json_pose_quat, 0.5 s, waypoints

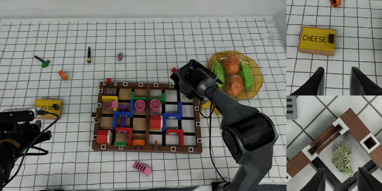R 376 -202 74, 18 -17 -97, -70 -72 0, 30. L 206 300 234, 67 2 -74, 3 -100 1, 24. Camera 0 -2 866, 42 -3 -91, -4 -100 2
{"right": {"position": [0.376, -0.202, 0.074], "rotation": [0.045, 0.920, -0.372, 0.115], "gripper": 0.030}, "left": {"position": [0.206, 0.300, 0.234], "rotation": [0.003, -0.933, -0.016, -0.360], "gripper": 0.024}}

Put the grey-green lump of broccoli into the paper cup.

{"right": {"position": [0.379, -0.207, 0.074], "rotation": [0.049, 0.919, -0.371, 0.121]}}
